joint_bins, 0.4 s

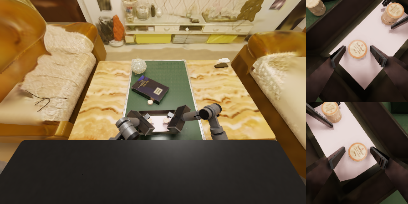R joints 110 -87 -109 -97 28 91 -34, 422 -98 22, 26 43 -86, 86 -51 0, 56. L joints -79 -109 149 -107 25 85 -5, 416 18 18, 37 -35 -86, -69 -72 -1, 56. Torso joints 321. Base. Camera 146 -1 696, 53 -1 -85, 0 -100 1

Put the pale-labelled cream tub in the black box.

135 123 136 112 127 153 144 156 122 119 134 116 131 156 129 153 128 128 128 128
